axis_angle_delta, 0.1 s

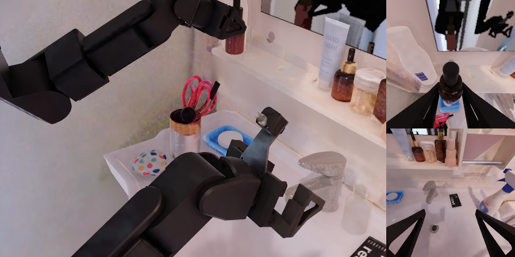R 443 -239 233, 92 -3 -39, -2 -100 3, 99. L 639 151 319, 90 1 -44, 0 -100 -1, 40. Camera 52 -587 636, 47 71 -52, 84 -55 0

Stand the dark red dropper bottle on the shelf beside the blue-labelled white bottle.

right position: 0.1 0.1 0.2
left position: 3.0 -0.3 -0.1; rotation: -0.74 0.65 -0.18 1.0; gripper: 0.0
